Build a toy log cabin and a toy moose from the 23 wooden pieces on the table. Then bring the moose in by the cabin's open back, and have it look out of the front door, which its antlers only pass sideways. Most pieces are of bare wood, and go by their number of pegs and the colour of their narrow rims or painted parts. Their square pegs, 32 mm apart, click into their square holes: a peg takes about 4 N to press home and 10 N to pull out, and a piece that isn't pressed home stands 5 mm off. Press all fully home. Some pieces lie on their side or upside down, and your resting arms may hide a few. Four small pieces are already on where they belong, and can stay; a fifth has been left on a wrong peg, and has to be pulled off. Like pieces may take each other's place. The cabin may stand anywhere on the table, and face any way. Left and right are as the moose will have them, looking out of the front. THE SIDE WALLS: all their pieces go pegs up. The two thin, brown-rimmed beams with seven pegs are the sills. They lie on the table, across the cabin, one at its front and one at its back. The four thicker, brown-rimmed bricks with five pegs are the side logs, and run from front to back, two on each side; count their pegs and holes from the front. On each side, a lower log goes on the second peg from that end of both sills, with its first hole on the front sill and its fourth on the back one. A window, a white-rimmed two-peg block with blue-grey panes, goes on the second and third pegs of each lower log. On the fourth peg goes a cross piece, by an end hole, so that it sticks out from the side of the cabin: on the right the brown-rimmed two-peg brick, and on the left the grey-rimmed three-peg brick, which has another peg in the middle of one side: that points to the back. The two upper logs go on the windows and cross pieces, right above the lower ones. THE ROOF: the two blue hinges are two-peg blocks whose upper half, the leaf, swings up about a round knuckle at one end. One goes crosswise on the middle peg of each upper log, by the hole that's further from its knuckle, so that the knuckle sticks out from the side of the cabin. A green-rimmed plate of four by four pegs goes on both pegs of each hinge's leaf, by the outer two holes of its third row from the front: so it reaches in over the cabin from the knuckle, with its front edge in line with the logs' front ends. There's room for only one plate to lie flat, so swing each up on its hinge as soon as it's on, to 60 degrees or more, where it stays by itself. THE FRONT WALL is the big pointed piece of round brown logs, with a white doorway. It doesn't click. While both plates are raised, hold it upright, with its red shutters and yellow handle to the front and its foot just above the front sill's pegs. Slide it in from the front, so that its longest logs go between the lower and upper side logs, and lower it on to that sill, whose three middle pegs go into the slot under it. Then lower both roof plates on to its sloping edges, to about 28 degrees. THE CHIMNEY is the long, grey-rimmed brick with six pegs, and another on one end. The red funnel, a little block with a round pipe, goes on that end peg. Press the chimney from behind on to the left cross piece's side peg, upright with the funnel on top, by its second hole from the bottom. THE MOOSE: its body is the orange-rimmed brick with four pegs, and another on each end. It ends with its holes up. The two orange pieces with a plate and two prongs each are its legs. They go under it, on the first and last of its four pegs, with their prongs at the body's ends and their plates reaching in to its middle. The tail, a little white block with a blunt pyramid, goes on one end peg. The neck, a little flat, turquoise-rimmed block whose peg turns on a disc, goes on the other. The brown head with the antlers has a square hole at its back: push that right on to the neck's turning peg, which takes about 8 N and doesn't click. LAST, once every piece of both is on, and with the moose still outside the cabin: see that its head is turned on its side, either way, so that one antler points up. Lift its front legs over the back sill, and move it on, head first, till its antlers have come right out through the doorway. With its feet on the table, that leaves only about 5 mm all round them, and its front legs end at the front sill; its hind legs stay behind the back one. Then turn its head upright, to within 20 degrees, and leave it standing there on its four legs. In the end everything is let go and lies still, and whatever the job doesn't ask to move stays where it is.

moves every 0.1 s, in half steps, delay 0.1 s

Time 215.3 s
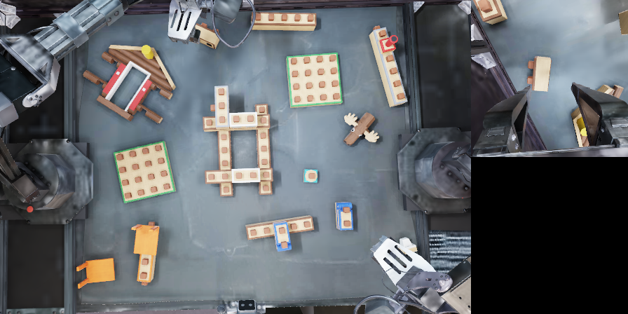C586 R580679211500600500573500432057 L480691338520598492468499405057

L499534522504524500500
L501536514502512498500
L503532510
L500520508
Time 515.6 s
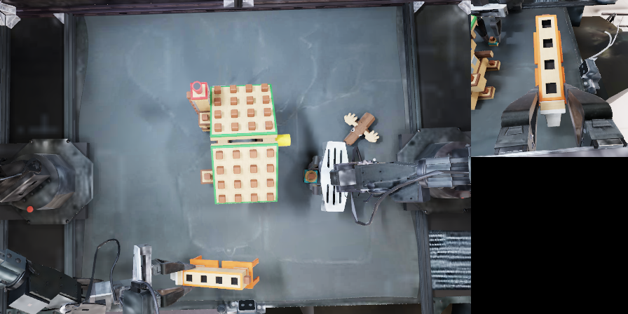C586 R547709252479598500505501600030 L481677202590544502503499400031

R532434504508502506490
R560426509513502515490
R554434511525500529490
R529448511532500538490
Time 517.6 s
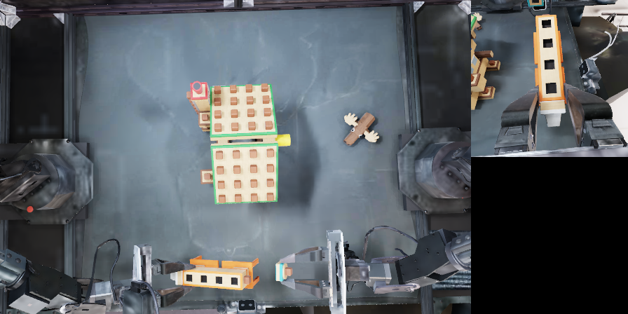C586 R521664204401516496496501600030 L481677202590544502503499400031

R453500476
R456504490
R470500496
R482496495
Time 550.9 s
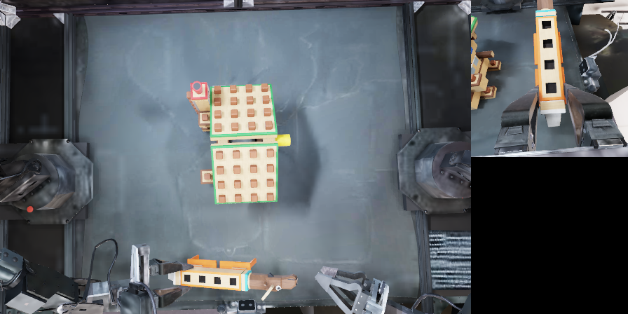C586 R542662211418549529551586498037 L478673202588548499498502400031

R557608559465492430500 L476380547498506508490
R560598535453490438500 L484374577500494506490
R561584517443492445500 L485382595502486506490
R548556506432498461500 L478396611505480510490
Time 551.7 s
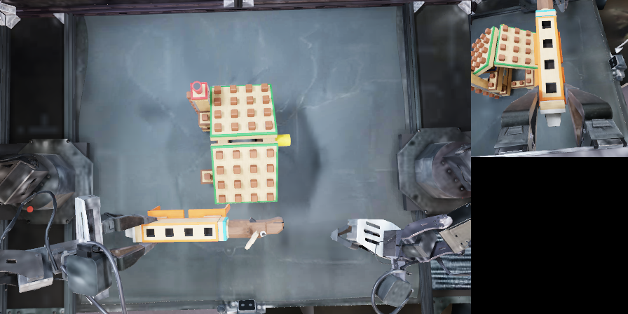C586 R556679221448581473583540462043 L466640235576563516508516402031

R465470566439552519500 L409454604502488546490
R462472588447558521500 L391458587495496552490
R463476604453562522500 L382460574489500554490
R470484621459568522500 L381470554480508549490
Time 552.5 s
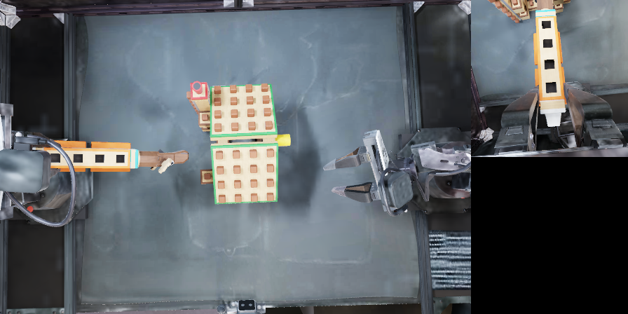C586 R547670258412547490525527407043 L430637261535593505497507400031

R482562615456554498500 L531612528486488497490
R474568575458536492500 L535592520492492498490
R472564545465520488500 L533574518494494498490
R477552519478508491500 L527556513494496500490
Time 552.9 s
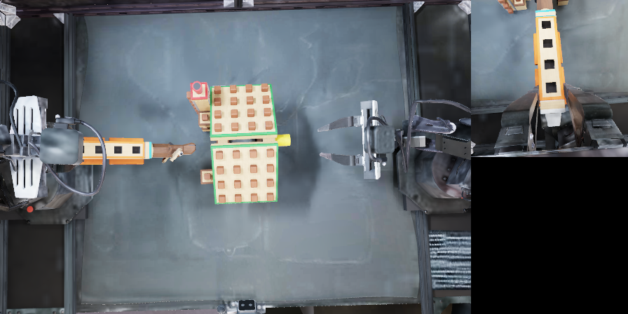C586 R544681272413549499505507400043 L433654265535593503502502400031

R485542513488504495500 L523540511
R491528512494506498500 L520534509496496498490
R496516510494506498500 L518530509
R500514506494504496500 L516520507
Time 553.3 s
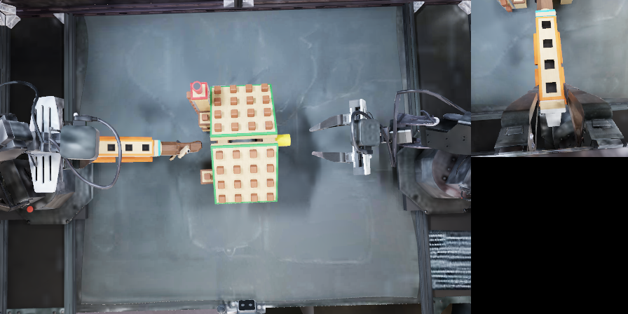C586 R542684273413550498504504400043 L435659266536593502503501400031

R500512506496504496500 L514512505
R500512506496504496500 L512508505
R500512506496504498500 L510504504
R500508504 L510504504
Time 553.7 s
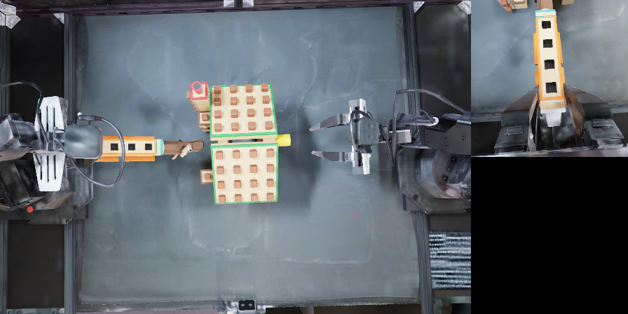C586 R543685273414551498503502400043 L435660266536593502503501400031

R498502504 L510504503
L508504502
L504502502
hold
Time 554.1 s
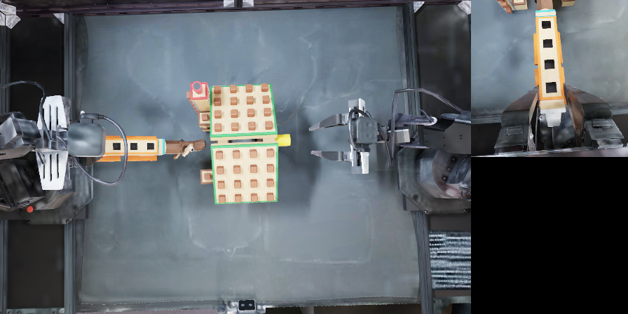C586 R543686273414551498503501400043 L436661266536593502504500400031

hold
hold
hold
L518516501500500492490
L538534502501500484490
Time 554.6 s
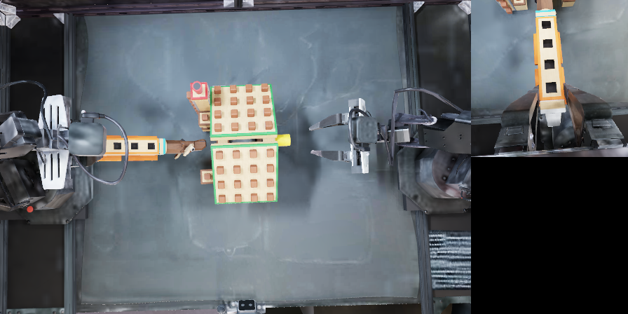C586 R542686273414551499503502400043 L437662267537593502504500400031

L550546503501500478490
L554548501501500474490
L556548499501502474490
L558548497501502474490
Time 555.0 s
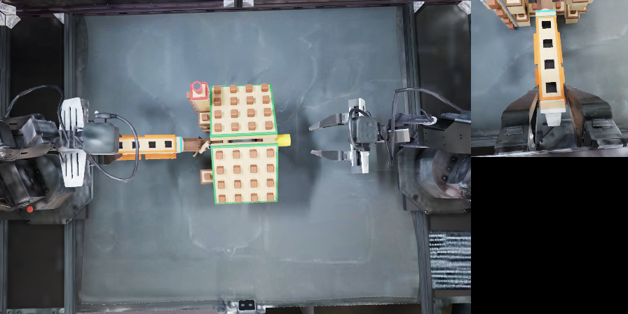C586 R542686273414551499502502400043 L446670268550586503505500400031

L552542497501502474490
L546536496499502474490
L544528498499500474490
L542528500499500474490
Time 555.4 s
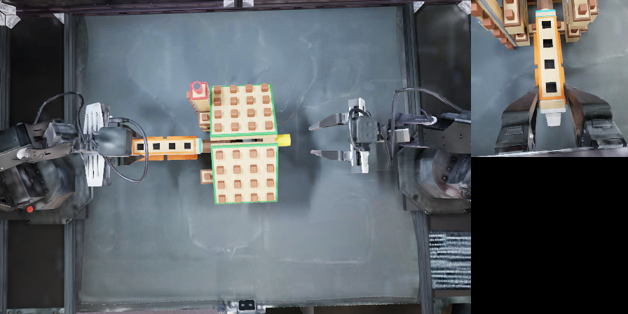C586 R542686273414551499502502400043 L454678268563578502503500400031

L544522500499498476490
L546518500499498480490
L548512498499498486490
L546510494499500490490
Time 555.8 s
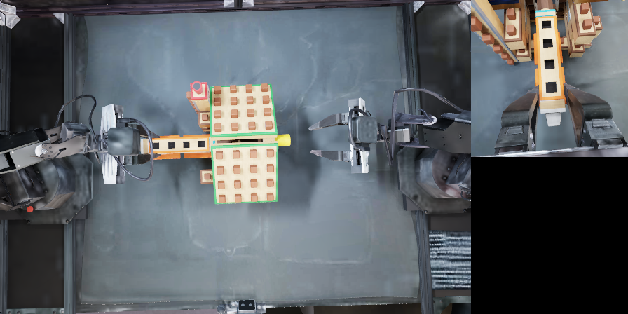C586 R542686273414551499502502400043 L462682269571570504504501400031

L542508494499500490490
L536506496499500490490
L530506496499500490490
L522508495497500490490
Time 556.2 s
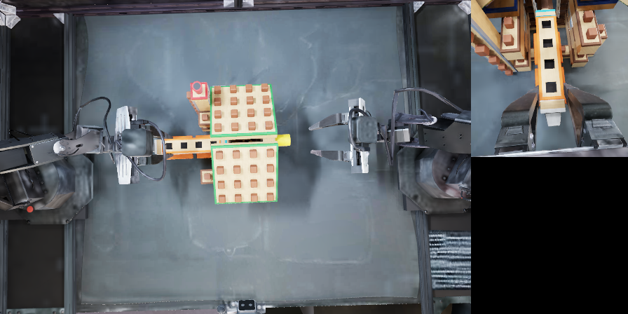C586 R542686273414551499502502400043 L467685269574567504504502400031

L516510493496500492490
L512512493494498494490
L510512493496498496490
L507506488
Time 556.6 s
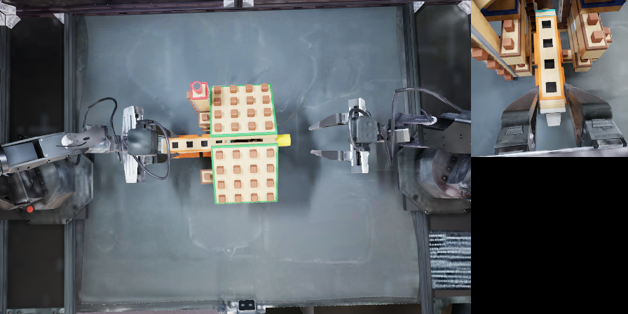C586 R542686273414551499502502400043 L470687270576565505505502400031

L507506486496502502490
L507508488496502506490
L509510488498504508490
L512500491
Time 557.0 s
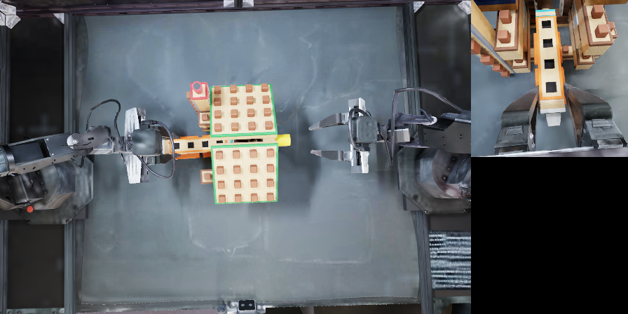C586 R542686273414551499502502400043 L470691269573568504506500400031

L510494491
L506494490
L506492490
L506492490
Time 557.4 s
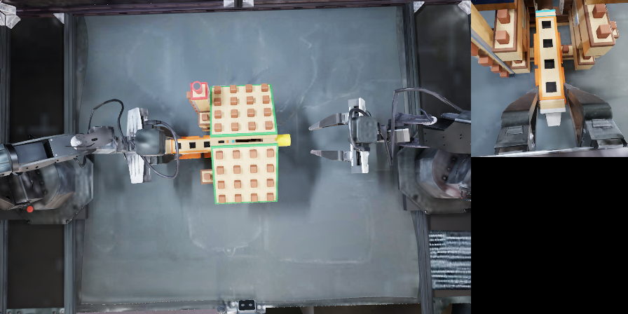C586 R542686273414551499502502400043 L470691269572569504506500400031

L506494492
L504494494
L504494496
L504494500
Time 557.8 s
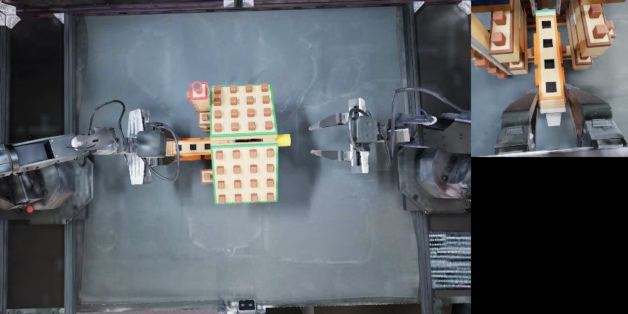C586 R542686273414551499502502400043 L470690268572569503504500400031

L502496500
hold
hold
hold
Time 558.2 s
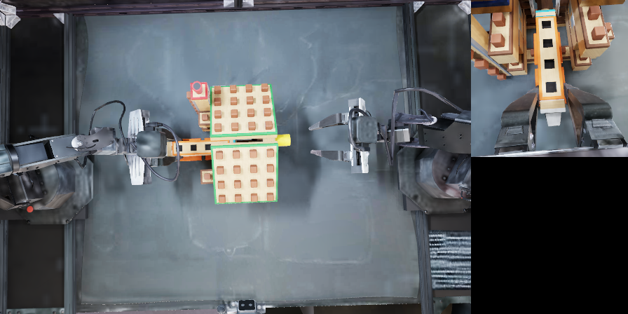C586 R542686273414551499502502400043 L471690268573569503504500400031

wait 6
L504502500
L510500501
L514502503
L518504501
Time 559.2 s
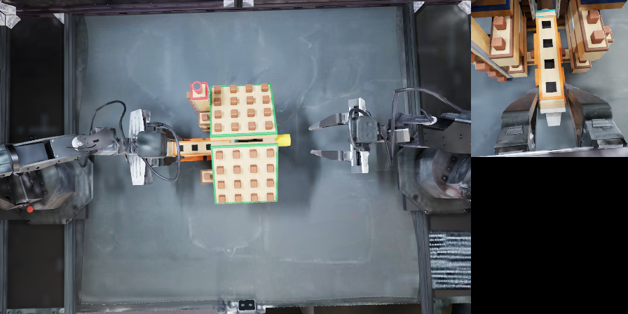C586 R542686273414551499502502400043 L472689268573568503504500400031

L524504501
L528504499
L532504502
L530504502
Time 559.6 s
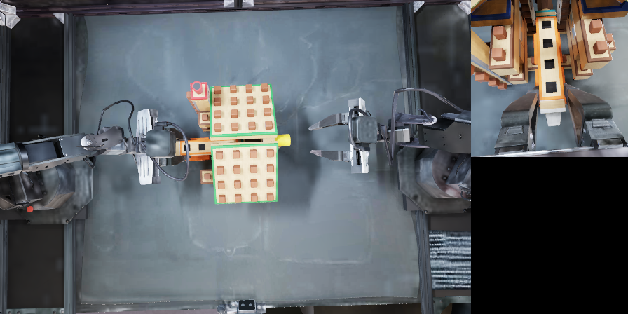C586 R542686273414551499502502400043 L477689268573568503504500400031

L524506503
L520504503
L518504503
L518502501
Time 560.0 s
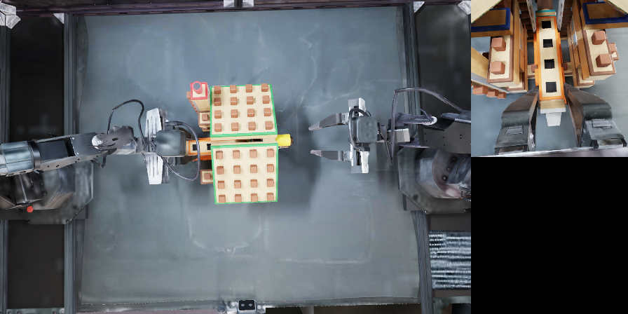C586 R542686273414551499502502400043 L481690269573568503504500400031

L516504501
L514504501
L512508501
L508508500
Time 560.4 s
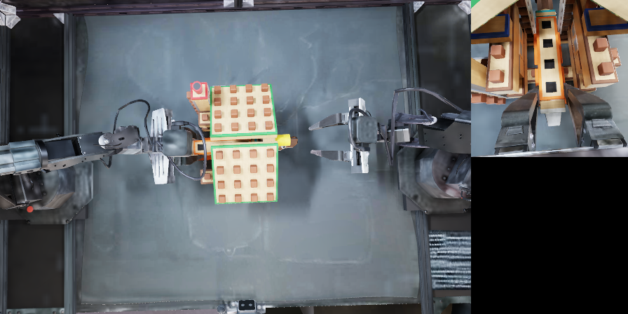C586 R542686273414551499502502400043 L483690269573568503504500400031

L504504502
L502504502
L500504502
hold
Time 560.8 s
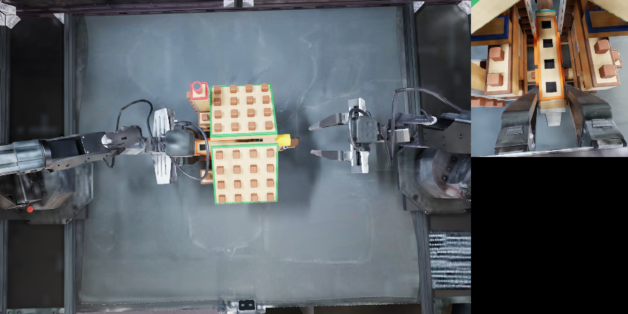C586 R542686273414551499502502400043 L484690269573568503504500400031

hold
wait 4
R486504493498496502500
R471508489498494506500
R473506489496494506500
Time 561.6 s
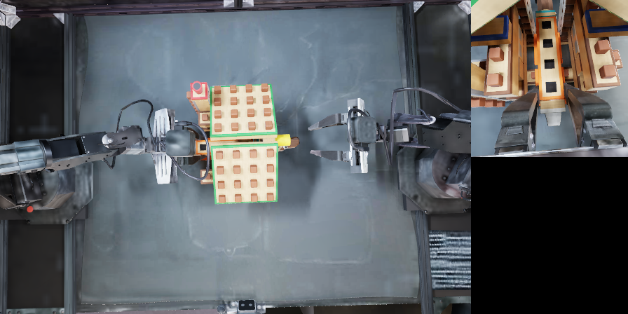C586 R541687273414550498504501400043 L484691269573568503504500400031

R471506489498496504500
R472506493
R474508493
R476506495
